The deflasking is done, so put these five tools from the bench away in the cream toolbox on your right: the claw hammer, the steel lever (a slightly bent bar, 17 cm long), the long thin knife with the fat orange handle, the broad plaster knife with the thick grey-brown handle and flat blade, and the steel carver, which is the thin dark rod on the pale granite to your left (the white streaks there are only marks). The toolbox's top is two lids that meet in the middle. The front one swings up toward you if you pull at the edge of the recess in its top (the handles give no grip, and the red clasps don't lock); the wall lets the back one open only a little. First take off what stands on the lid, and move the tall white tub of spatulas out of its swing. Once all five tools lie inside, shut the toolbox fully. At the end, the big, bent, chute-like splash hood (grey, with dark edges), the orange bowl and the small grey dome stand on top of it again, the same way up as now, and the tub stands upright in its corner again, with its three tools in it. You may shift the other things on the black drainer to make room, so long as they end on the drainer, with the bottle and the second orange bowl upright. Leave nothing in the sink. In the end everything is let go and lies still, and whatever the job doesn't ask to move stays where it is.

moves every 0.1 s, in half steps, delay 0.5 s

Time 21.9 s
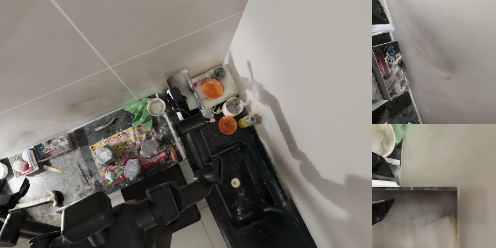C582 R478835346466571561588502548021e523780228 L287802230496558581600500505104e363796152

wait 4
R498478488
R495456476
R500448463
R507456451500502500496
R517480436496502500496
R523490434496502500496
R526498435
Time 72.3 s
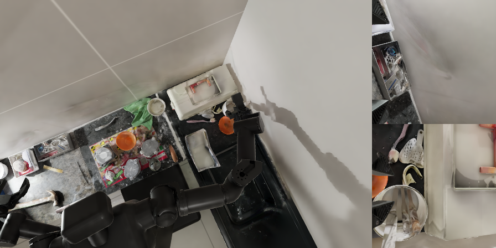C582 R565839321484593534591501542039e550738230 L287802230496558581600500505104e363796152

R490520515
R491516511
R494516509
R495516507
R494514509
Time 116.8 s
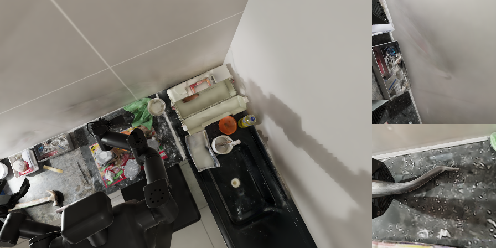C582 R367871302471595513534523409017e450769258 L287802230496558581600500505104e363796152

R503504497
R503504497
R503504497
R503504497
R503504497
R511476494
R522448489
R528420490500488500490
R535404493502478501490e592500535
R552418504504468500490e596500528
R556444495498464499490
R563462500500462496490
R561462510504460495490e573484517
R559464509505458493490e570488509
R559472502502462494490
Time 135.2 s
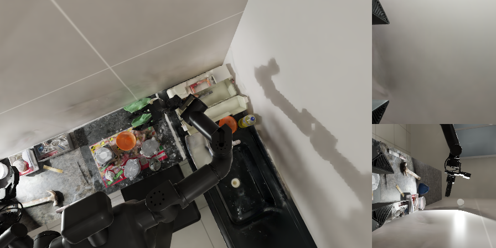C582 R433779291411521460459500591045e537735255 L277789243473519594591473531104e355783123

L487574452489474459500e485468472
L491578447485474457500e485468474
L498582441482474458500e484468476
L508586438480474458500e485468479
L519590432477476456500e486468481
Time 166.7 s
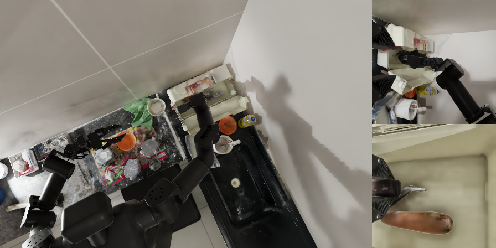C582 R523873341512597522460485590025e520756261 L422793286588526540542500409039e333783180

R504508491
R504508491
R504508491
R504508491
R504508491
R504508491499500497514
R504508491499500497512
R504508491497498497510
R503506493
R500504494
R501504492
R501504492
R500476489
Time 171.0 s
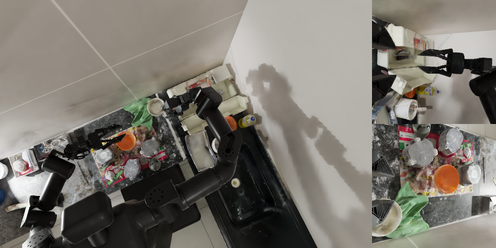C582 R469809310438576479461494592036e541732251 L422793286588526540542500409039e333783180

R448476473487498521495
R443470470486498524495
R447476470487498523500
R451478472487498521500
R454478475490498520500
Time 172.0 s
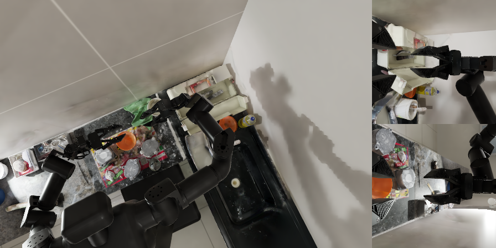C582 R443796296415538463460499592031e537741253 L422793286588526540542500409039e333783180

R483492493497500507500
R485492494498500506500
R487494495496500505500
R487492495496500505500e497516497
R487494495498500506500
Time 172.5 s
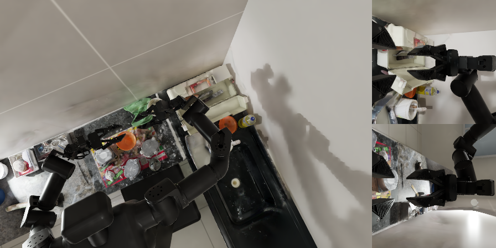C582 R436793293412528461459500591031e535744253 L422793286588526540542500409039e333783180

R493494495
R496496498
R499496502
hold
hold
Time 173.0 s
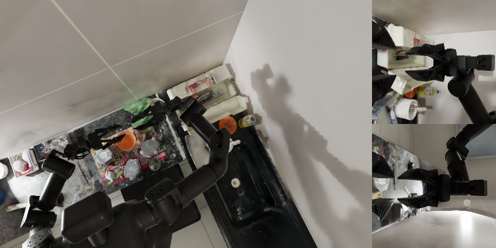C582 R433791291411522460459500591031e534747253 L422793286588526540542500409039e333783180

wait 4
L497500501502502501500e500500500
L490498503507502503500e499500497
L478498506516502509500e494498493
L466500504523504513500e492498488
L455508499527506518500e490496483
L450516491531510524500e487496478
L445528480532514532500e486494477
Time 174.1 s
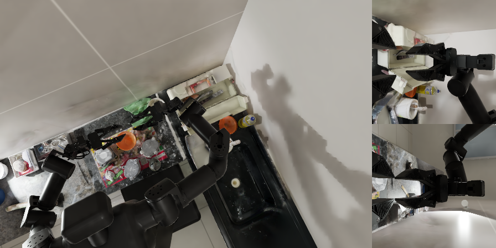C582 R432791291411521459458500591031e534748253 L422793286588526540541501409039e333782180

L443542470532518539500e485494474
L437558457531524545500e485492472
L432578444527528552500e484492470
L423594434522530557500e482490469
L412608424518534563500e482490469
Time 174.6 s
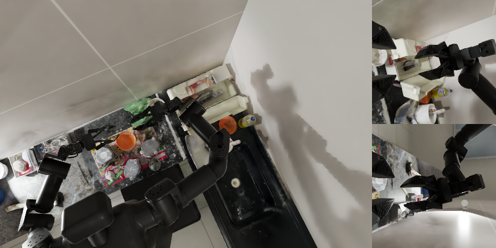C582 R432791291411521459458500591031e534748253 L412795285586530541532530410039e331782176

L396620415512536567500e484488470
L383620410505538567500e483488472
L370616406499536566500e485488474
L360604409493534564500e486488475
L357588410490532561500e487488478
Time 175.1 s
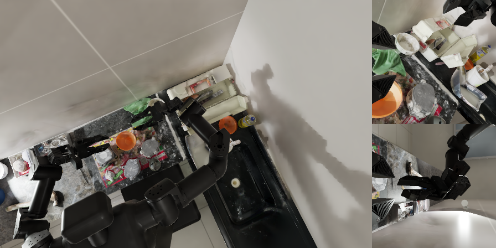C582 R432791291411521459458500591031e534748253 L396813272575559531488558420039e327780170

L361570418488530556500e489488480
L375552426487526549500e490490483
L395536440489520539500e493492486
L421522455491514529500e494494487
L451512472495508517500e497496492
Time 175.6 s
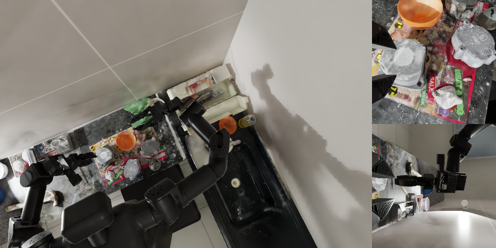C582 R432791291411521459458500591031e534748253 L364842248535593513432535435039e323777163

L479504489500502506500e498498495
L493502497
L498500499
hold
hold
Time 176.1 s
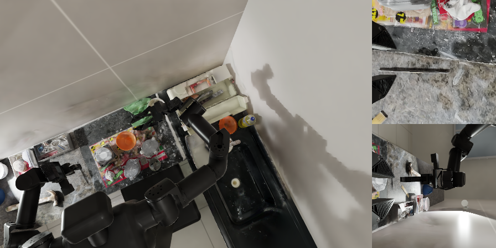C582 R432791291411521459458500591031e534748253 L338852233502600500414502449039e321775160

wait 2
L496512498499500502489
L494524498499502502489
L501530498499502497491
L501530498
L500520500
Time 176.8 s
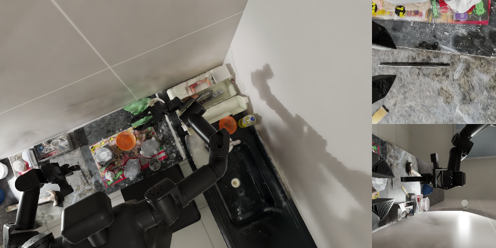C582 R432791291411521459458500591031e534748253 L336853232500600501414501449039e321775159

L503520499500500500495
L504524500500500500495
L507526499
L507524499
L504522500
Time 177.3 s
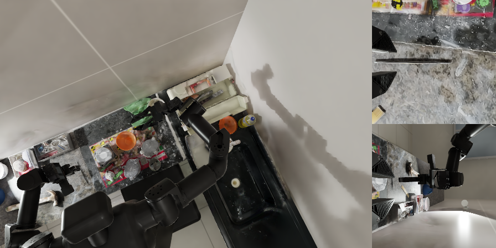C582 R432791291411521459458500591031e534748253 L334858232500600500414500449029e322776160

L504518500
L504516500
L504516502
L504514502
L506510502
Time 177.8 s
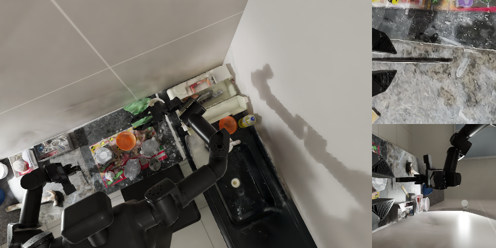C582 R432791291411521459458500591031e534748253 L334864232499600500414499449025e323777161

L506510500
L504510500
L504510500
L504510500
L506510500
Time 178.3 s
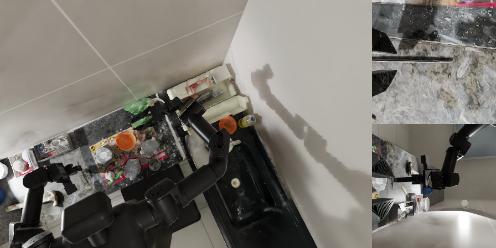C582 R432791291411521459458500591031e534748253 L334867232499600500414499449025e324778162

L506506502
L506506502
L504508502
L504510500
L506508500
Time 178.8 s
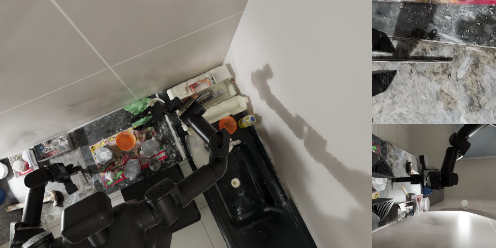C582 R432791291411521459458500591031e534748253 L334869232499600500414499449025e325778162

L506508500
L506508502
L504510502
L504506502
L504502500500502500475
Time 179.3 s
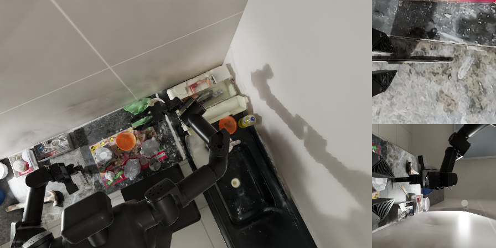C582 R432791291411521459458500591031e534748253 L334871232499600500414499449025e325779162

L506500502500502500475
L506500500499502497484
L504502500
L504502502500500500495
L504502500500500500495
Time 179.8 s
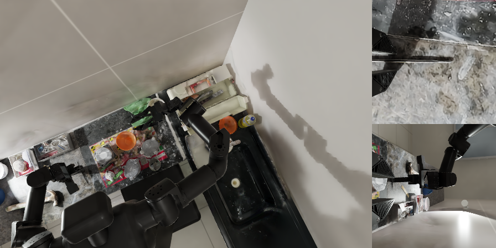C582 R432791291411521459458500591031e534748253 L334873232499600500414499449021e325779163

L505502498
hold
hold
hold
L501488498
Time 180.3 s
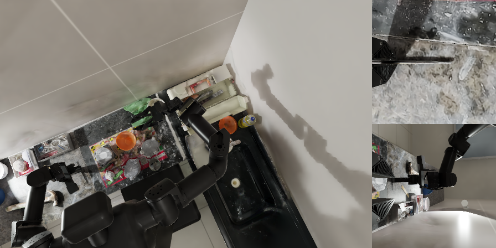C582 R432791291411521459458500591031e534748253 L334873232500600500414500450005e325779163

L501476498
L493468501
L490472504
L491472505
L492470503
L491466505
L490466504
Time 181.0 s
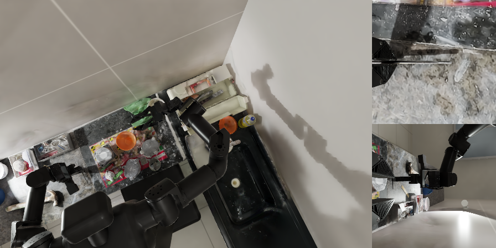C582 R432791291411521459458500591031e534748253 L336870231501600499413500450005e325779163

L490466504
L490466504
L491476505
L491476505
L492470503
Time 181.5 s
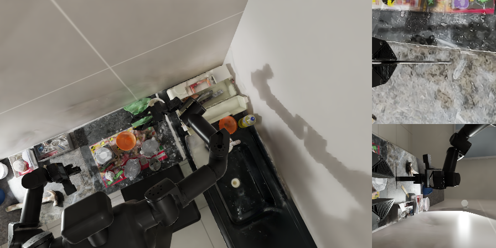C582 R432791291411521459458500591031e534748253 L336863231501600499413500450005e323777161

L490464504
L490466504
L491466505
L491464505
L491472507
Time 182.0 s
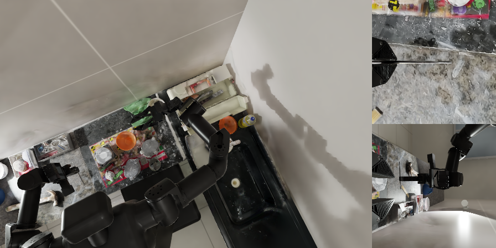C582 R432791291411521459458500591031e534748253 L336857231501600499413500450005e322775160

L489474506e478476500
L491468505e475472498
L488464504
L490470504
L492484503
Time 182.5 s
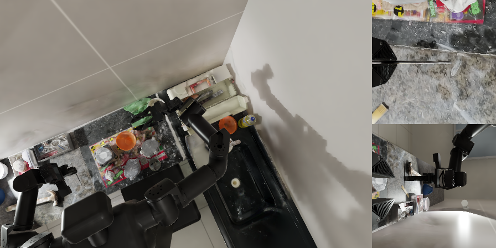C582 R432791291411521459458500591031e534748253 L336850231501600499413500450005e320773159

L494492504
L494494504
L492496503
L492496503
L494496504
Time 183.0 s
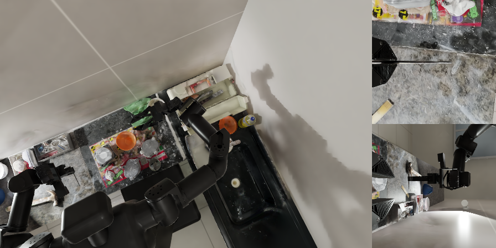C582 R432791291411521459458500591031e534748253 L335844231501600499413500450005e316769159

L494496504
L497496503e493492501
hold
hold
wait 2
L513502501500500496495e500500500
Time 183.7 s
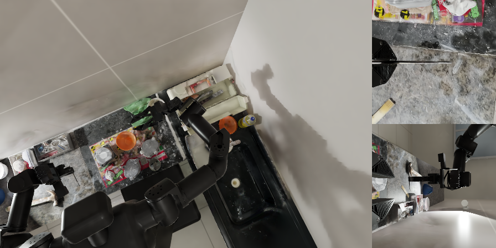C582 R432791291411521459458500591031e534748253 L335843232500600500414500450005e316769159

L542502508500496483495e505506504
L583500519500488468495e510514508
L622494530499482454495e516520515
L650482539497478443495e520526519
L665466550497472434495e525530523
L672446561493468426495e529532525
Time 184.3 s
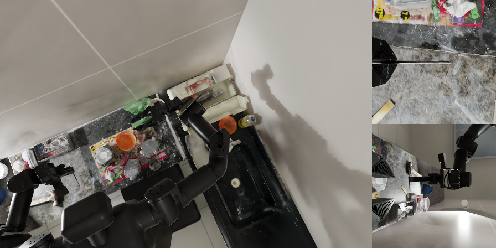C582 R432791291411521459458500591031e534748253 L337843232503600500414502449005e316768159

L666428569488466422495e534532529
L653416579484462422495e537534532
L636410585480460423495e538532533
L616412588474462427495e540530534
L593424590468464431495e540528535
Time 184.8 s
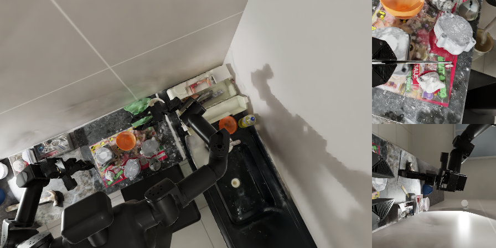C582 R432791291411521459458500591031e534748253 L372837242550586504437540433005e320774163

L576436589465466436495e540526534
L562454581463468446495e537522530
L551468572464474455495e534518527
L543482558467480463495e531514524
L535492547473484470495e526512521
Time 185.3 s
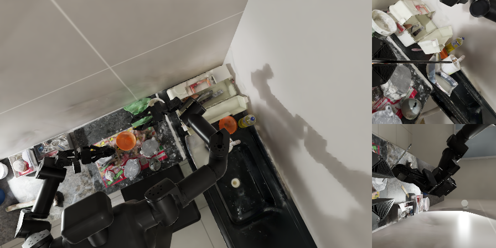C582 R432791291411521459458500591031e534748253 L406814264591536520500548412005e329782171

L528498531479490478495e520508515
L517502518486494488495e511504509
L508500507495498496495e505502504
hold
hold
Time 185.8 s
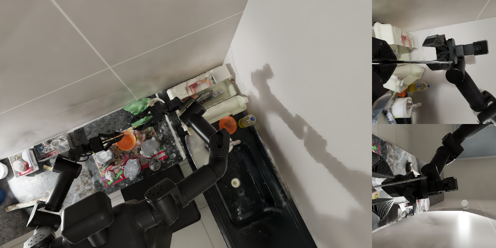C582 R432791291411521459458500591031e534748253 L419804283592504538538511408005e338786177

hold
hold
R480504492
R464508483
R459508479
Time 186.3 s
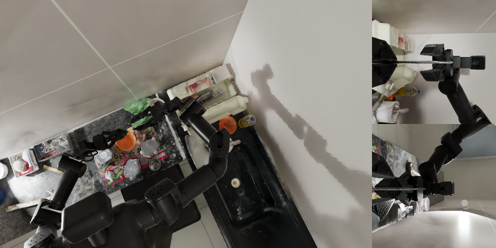C582 R432791291411521459458500591031e534748253 L422804286591500542542500409005e340787179

R477504488
R480502492
R479502494
R478502491
R481502494
R483502493
R483502493
